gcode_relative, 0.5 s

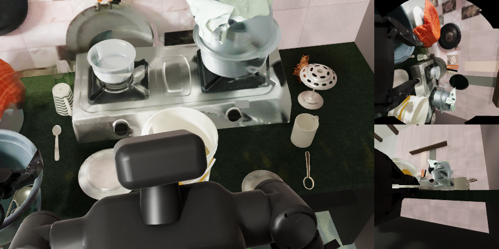R 278 -357 4, 97 21 16, 15 3 -99, 9. L 373 326 328, 93 -26 -24, -28 -96 -2, 108. Camera -350 14 1227, 63 -10 -77, -16 -99 0

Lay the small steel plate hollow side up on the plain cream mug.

T1 G91 G1 X-3.9 Y-0.2 Z13.9 A0.1 B-0.2 C-0.1 S0.0
